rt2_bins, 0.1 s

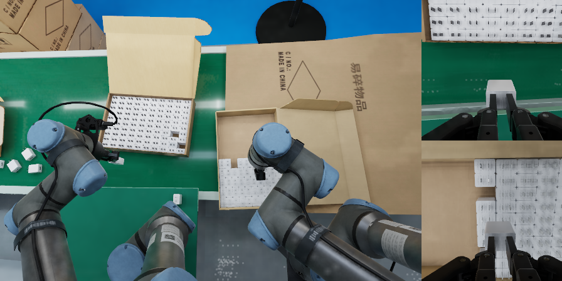R 304 -94 122, 0 0 -100, -100 -5 0, 14. L 316 406 135, 1 0 -100, -7 -100 0, 12. Camera 175 -7 934, 25 8 -97, 1 -100 -8

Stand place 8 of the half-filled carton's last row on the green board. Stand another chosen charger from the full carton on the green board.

0 122 141 130 128 128 127 255 114 147 128 127 128 129 254
